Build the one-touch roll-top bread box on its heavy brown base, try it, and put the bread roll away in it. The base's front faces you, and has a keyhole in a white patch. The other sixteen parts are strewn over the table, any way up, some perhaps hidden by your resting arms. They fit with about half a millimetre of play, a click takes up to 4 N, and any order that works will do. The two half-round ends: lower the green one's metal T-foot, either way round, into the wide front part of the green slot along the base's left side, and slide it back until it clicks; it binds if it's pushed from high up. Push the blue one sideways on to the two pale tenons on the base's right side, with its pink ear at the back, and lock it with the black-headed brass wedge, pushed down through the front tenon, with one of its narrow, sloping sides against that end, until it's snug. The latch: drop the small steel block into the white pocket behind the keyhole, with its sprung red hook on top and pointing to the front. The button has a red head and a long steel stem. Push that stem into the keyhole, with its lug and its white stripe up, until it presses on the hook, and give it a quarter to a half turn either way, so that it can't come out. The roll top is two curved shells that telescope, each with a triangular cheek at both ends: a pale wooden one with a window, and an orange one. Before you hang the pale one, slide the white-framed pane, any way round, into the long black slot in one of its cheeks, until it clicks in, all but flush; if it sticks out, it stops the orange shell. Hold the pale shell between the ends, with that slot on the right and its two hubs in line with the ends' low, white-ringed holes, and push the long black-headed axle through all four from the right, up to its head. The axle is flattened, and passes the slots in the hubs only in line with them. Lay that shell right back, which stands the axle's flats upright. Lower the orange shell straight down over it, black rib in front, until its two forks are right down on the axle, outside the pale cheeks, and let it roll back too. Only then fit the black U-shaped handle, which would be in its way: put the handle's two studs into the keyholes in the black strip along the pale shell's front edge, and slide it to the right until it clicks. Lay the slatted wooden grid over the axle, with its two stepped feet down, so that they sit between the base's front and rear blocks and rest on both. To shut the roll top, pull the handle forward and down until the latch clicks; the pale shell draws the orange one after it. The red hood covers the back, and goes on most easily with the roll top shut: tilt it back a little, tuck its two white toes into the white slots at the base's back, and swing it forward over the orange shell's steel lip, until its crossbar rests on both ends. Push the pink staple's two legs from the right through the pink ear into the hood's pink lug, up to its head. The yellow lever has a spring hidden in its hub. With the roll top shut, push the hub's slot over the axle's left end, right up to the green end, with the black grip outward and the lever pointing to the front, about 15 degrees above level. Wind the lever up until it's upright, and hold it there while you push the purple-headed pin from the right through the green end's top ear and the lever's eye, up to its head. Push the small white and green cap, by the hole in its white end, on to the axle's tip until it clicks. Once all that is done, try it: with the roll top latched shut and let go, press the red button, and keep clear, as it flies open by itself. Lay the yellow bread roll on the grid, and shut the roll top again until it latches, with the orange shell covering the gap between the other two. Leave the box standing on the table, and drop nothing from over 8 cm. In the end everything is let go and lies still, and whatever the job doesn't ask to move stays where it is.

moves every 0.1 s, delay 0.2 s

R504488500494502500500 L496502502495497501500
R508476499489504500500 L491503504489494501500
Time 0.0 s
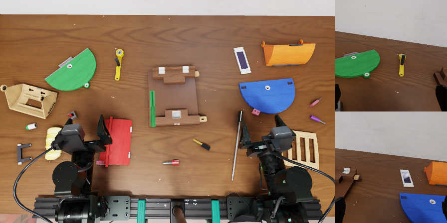C571 R564651296489507599599492512092 L441654298493512599599488508092

R512463500485506500500 L489494506483492502500
R515457502485507501500 L488476507483492503500
R516463504483508501500 L487464508484493504500
R515467505482508502500 L487462509483494504500
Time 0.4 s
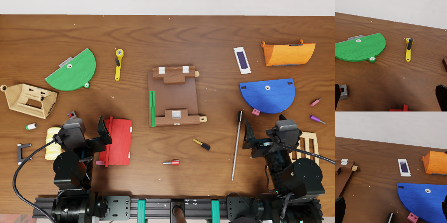C571 R566647295493525597599493509092 L440659299489531595599491514092

R515470505482508502500 L488460511483496504500
R516471506482508502500 L489459512483497504500
R516473507483508503500 L488459512483498503500
R516475509483508503500 L489459512483498502500
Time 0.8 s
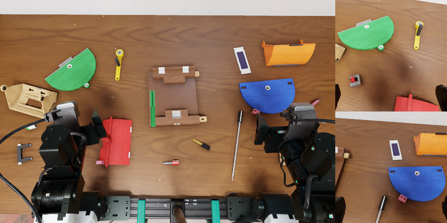C571 R571639295500550587600495503092 L438652300485555582598497520092

R516478509483509503500 L489460511483499501500
R516480509483509503500 L491462509484500500500
R517483508483509503500 L490464506484501498500
R518485508484509503500 L491466503486501496500
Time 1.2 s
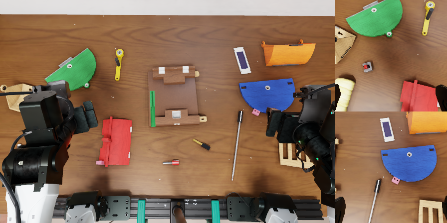C571 R575635296505569573600497496092 L435644301483574565597503522092

R514487507490507502500 L494474505492501497500
R511491506494506501500 L495480502498501497500
R509495503496505500500 L495487497499501497500
R509495504496504500500 L494489496499500497500
